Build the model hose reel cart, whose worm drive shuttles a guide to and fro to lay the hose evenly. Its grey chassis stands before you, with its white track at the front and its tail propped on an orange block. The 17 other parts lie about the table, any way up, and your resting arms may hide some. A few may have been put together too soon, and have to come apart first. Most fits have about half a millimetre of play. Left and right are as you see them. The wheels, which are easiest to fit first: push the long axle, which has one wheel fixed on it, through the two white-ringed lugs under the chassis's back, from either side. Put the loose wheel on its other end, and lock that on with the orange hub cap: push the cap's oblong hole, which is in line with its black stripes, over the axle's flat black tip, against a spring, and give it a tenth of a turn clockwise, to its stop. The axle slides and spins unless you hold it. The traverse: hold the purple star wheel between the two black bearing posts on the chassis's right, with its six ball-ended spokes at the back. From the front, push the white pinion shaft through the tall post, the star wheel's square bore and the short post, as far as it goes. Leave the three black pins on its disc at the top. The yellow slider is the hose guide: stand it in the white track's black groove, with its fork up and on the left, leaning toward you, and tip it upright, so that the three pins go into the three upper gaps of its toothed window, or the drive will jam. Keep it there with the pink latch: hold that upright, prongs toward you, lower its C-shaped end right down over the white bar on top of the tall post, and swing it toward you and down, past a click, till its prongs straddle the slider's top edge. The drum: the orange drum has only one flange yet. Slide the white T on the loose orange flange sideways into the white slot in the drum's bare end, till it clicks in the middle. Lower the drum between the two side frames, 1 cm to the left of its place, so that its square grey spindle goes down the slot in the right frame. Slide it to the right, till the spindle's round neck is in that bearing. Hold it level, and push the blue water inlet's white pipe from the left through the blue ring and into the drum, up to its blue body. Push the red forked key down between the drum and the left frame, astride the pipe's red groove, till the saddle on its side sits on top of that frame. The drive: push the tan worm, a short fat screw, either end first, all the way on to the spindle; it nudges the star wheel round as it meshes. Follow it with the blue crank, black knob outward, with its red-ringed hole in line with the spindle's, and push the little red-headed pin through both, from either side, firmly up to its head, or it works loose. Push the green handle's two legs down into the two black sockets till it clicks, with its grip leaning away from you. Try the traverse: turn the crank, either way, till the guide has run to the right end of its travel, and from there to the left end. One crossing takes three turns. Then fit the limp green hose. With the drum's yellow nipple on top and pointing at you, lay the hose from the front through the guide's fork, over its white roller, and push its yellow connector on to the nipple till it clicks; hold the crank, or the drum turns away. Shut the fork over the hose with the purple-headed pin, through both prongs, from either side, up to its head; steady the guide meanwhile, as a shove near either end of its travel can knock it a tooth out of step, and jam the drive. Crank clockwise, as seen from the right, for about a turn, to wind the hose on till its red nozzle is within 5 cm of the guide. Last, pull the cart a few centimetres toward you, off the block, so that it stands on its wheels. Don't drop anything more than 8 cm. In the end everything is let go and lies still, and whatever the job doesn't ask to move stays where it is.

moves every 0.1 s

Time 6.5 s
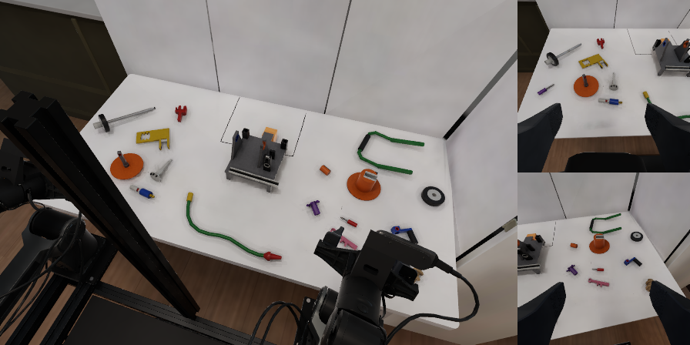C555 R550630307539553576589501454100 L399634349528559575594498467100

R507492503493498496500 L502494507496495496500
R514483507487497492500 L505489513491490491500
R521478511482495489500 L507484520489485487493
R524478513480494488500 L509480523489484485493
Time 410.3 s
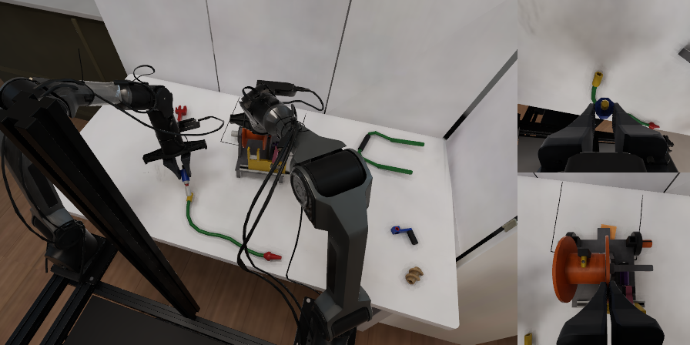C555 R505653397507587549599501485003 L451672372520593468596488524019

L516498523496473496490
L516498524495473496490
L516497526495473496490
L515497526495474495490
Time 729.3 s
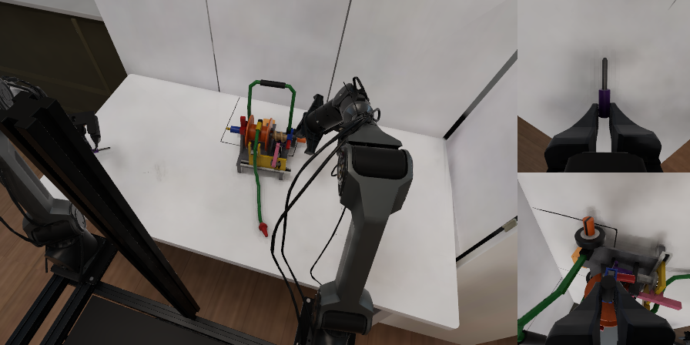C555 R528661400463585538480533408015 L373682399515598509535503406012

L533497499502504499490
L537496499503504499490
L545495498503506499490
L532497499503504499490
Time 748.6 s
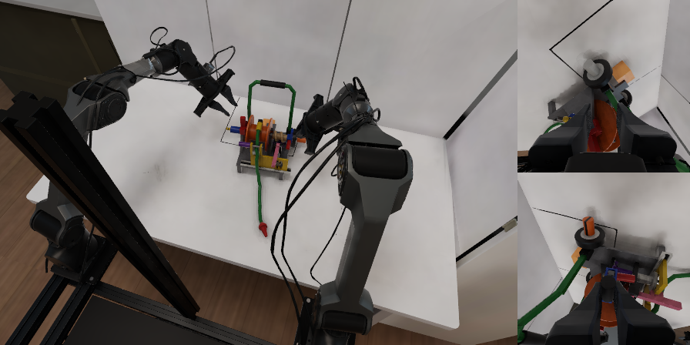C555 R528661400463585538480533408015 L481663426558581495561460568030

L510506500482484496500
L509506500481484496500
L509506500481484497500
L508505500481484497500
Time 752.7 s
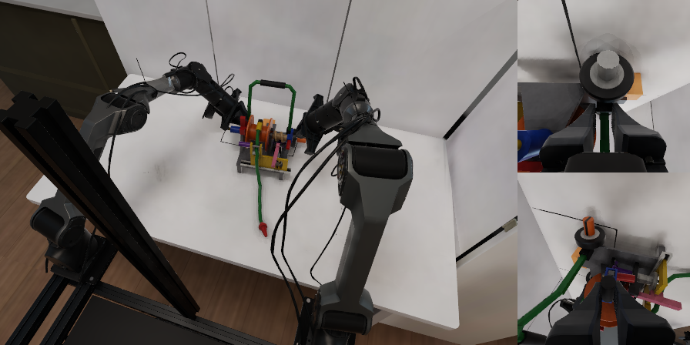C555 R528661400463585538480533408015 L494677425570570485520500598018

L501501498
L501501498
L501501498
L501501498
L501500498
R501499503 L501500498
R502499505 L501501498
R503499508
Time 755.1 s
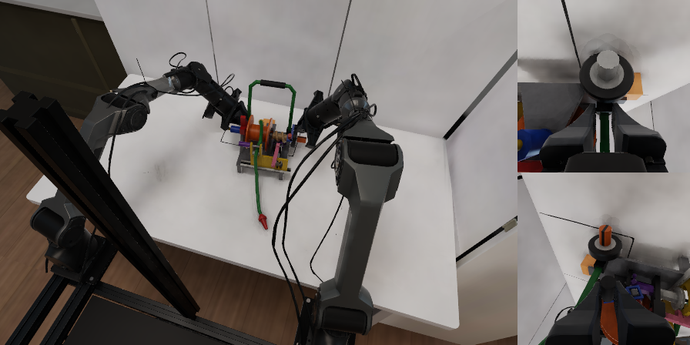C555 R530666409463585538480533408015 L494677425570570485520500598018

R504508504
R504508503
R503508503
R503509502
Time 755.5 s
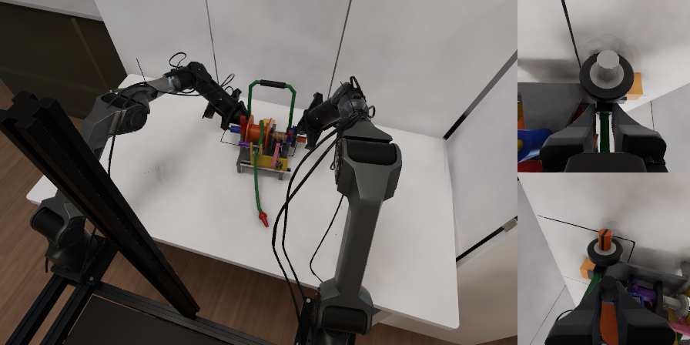C555 R530669410463585538480533408015 L494677425570570485520500598018

R503507501
R502508500
R502508499
R501509498
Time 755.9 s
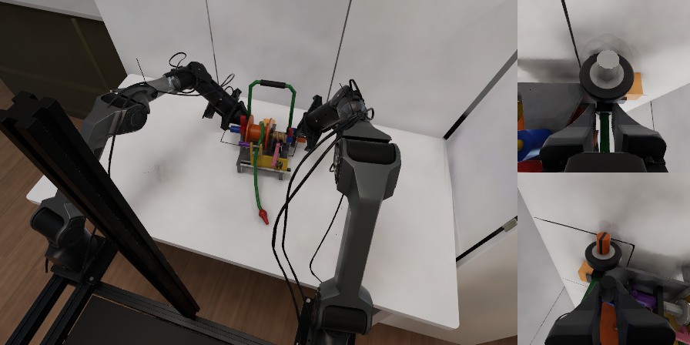C555 R530671410463585538480533408015 L494677425570570485520500598018

R501509498
R501507498
R500506498
R500506497
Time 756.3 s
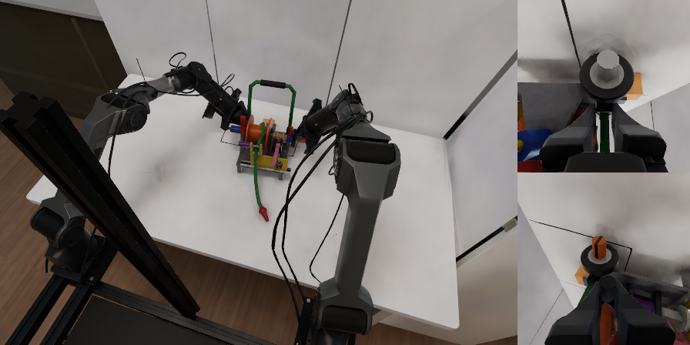C555 R530674409463585538480532408015 L494677425570570485520500598018

R499507496
R499507496
R498505496
R498504496
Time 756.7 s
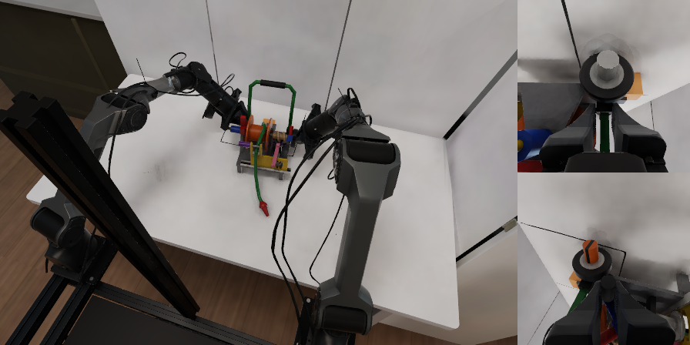C555 R530677407463585537480531407015 L494677425570570485520500598018

R498503495
R499503496
R499501498
R499501497
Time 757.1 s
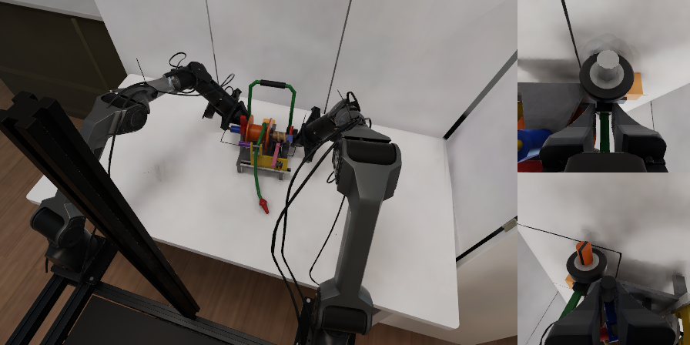C555 R529678406463585538479532407015 L494677425570570485520500598018

R498502494
R498503493
R498502493
R497501492
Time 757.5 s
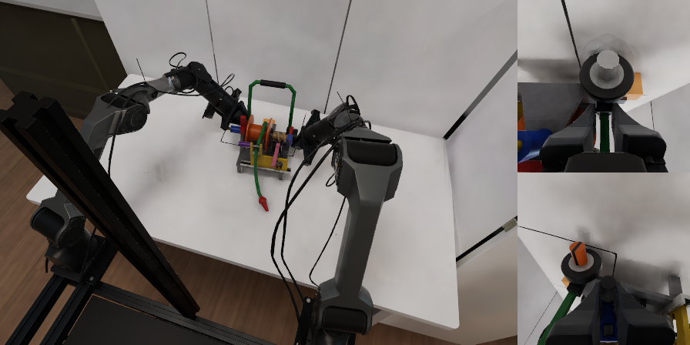C555 R529679404463585538478532408015 L494677425570570485520500598018

R497501491
R497500491
R498500491
R497499490
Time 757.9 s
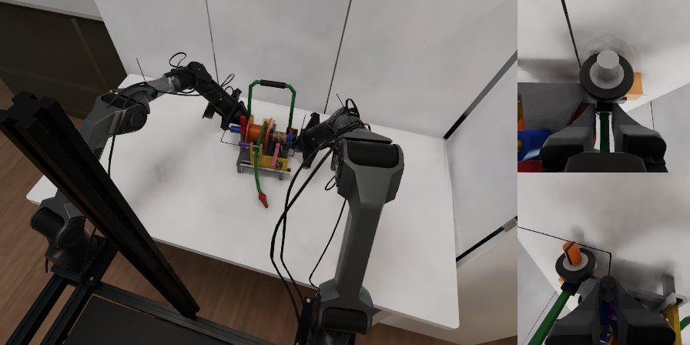C555 R528679401463585539478533408015 L494677425570570485520500598018

R497498490
R497497490
R498497490
R498495491
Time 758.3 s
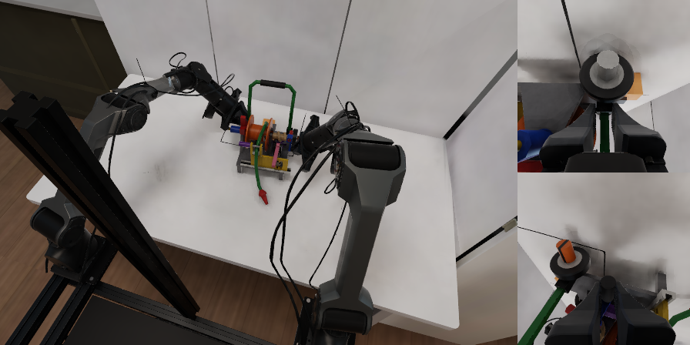C555 R528679399463585539478533408015 L494677425570570485520500598018

R498494491
R498493491
R498493491
R498492492
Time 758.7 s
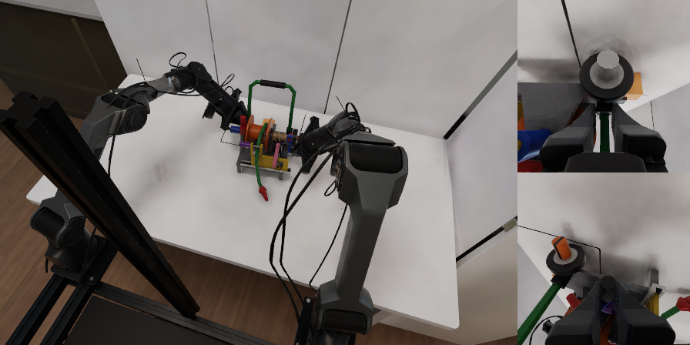C555 R527678396463585539478532408015 L494677425570570485520500598018

R498491493
R498490493
R498489493
R499488494
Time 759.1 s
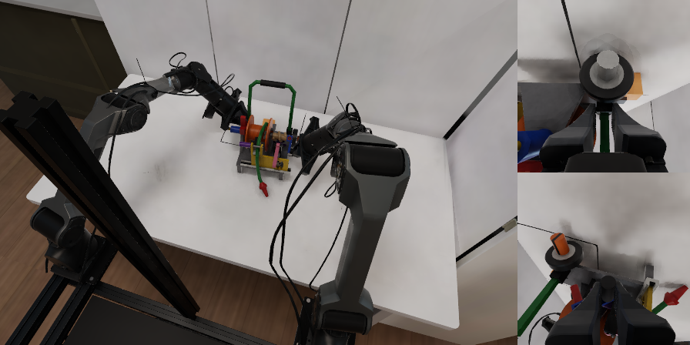C555 R527676394463585539478533408015 L494677425570570485520500598018

R499487495
R499487495
R499486495
R500485497
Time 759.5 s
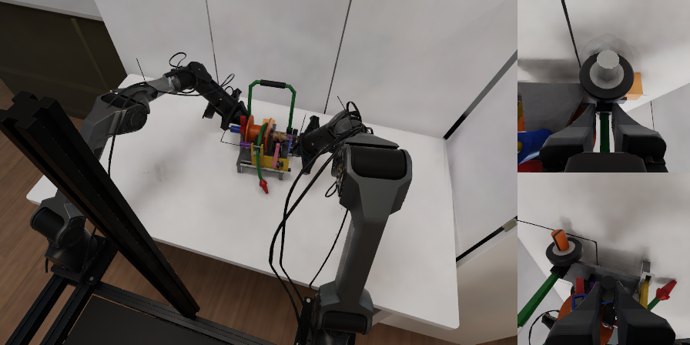C555 R527674393463585538478532408015 L494677425570570485520500598018

R500484498
R500484499
R501483500
R501485500
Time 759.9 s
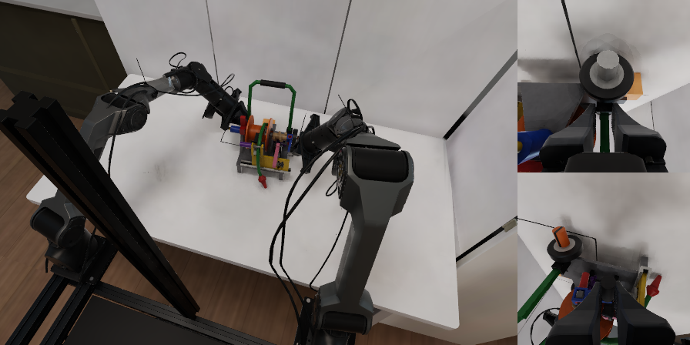C555 R526671392463585538478532408015 L494677425570570485520500598018

R502485502
R502484503
R503482504
R503481504
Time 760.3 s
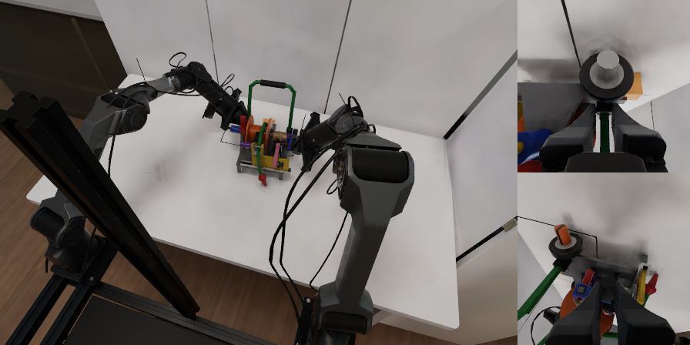C555 R526670392463585537479531407015 L494677425570570485520500598018

R503483504
R504482506
R504482507
R505481509
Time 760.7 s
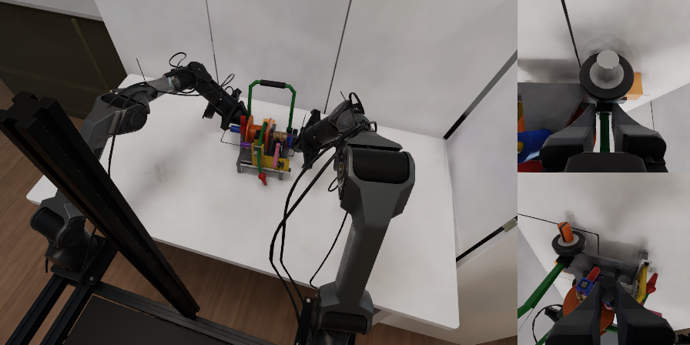C555 R527668393463586536480531407015 L494677425570570485520500598018

R505482509503501500490
R505483510503501500490
R505485510
R505486510
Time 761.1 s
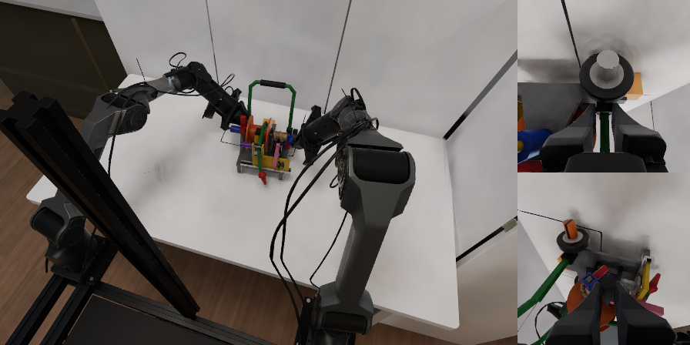C555 R527665394462585536481531407015 L494677425570570485520500598018

R504489508
R504491507
R504491507
R504491506
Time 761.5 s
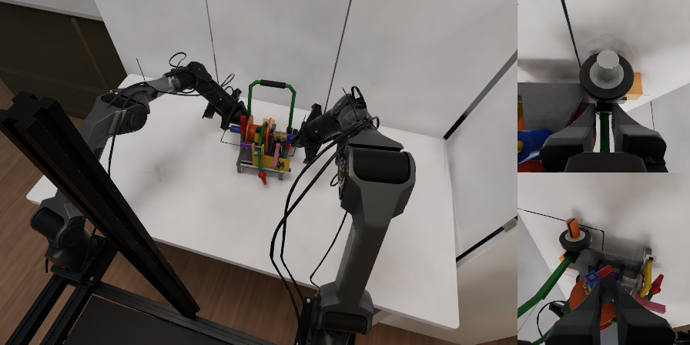C555 R527664394462585536481531407015 L494677425570570485520500598018

R503493505
R503496503
R503497502
R502497502
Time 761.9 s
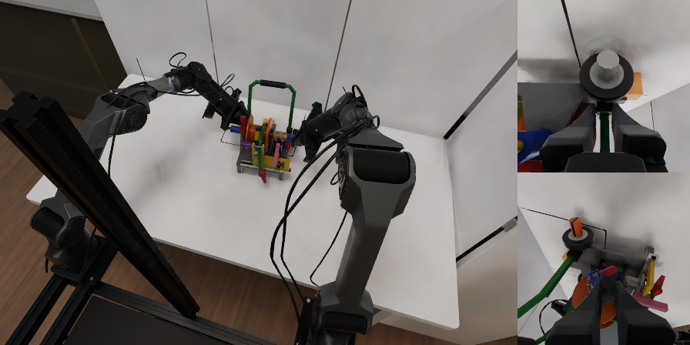C555 R527664395462585537481532407015 L494677425570570485520500598018

R501497502
R501498501
hold
hold
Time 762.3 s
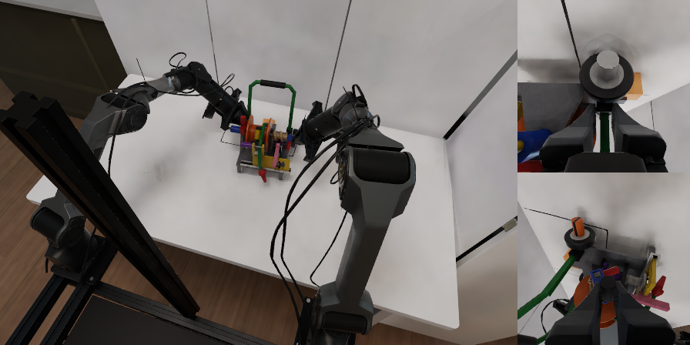C555 R527663395463585538480532407015 L494677425570570485520500598018

hold
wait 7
R500499502
R501497504
R502495506
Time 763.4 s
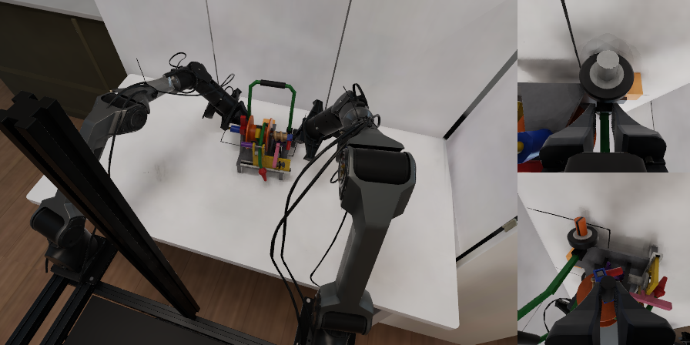C555 R528662397463584539479534408015 L494677425570570485520500598018

R502495507
R503497507
R503498506
R503498507
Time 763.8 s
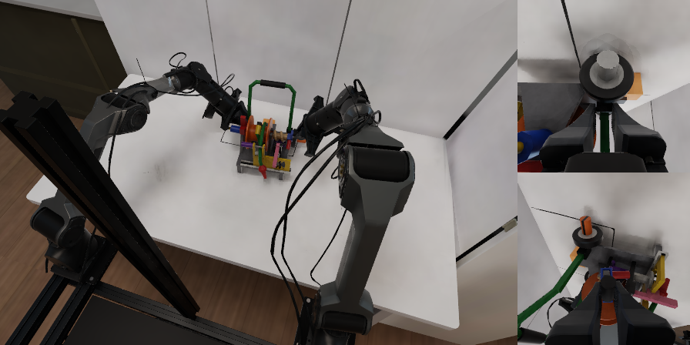C555 R528661398463584538479533408015 L494677425570570485520500598018

R503498508
R503498508
R503498509
R503499510
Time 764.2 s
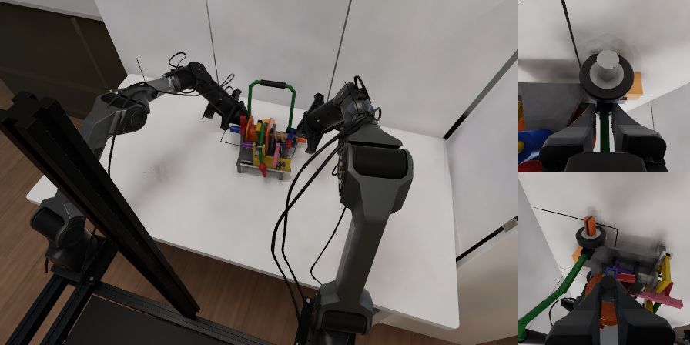C555 R529661400462585538480532408015 L494677425570570485520500598018

R503499510
R503500509
R502501508
R502501506
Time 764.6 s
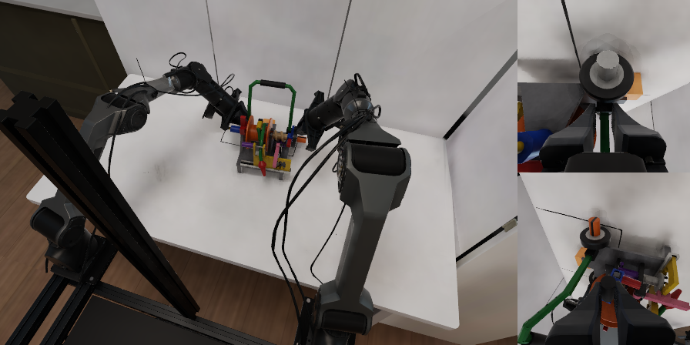C555 R529661403462585538480532408015 L494677425570570485520500598018

R501500504
R501500503
R501500503
R501500502
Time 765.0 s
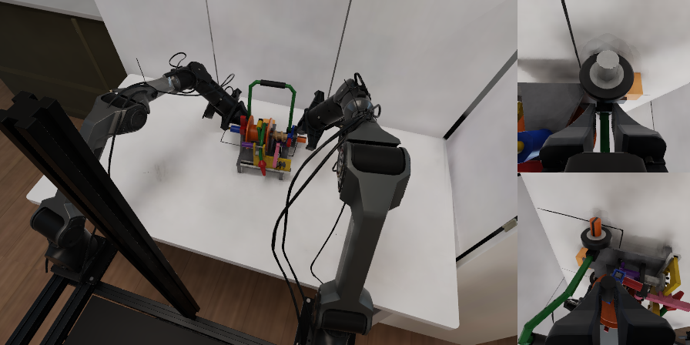C555 R529661403462585538480532408015 L494677425570570485520500598018

R501500502
hold
hold
hold
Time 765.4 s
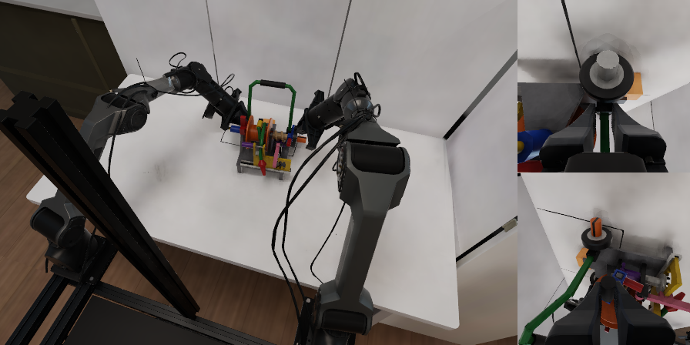C555 R529661403462585538480532407015 L494677425570570485520500598018

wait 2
R501501503
R502501506
R503502508
R502501506
